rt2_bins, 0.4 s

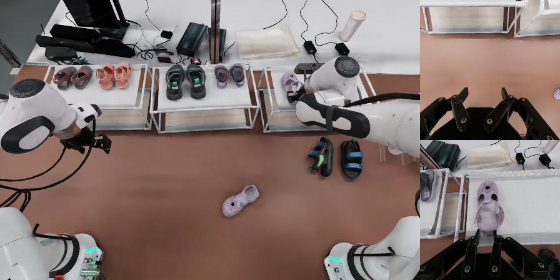R 613 -341 221, 40 4 -92, 7 -100 -1, 36. L 335 438 253, 0 0 -100, 4 -100 0, 83. Camera 6 6 1012, 46 2 -89, 3 -100 0

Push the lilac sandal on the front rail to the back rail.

0 129 128 128 128 127 128 147 128 128 128 128 128 128 5
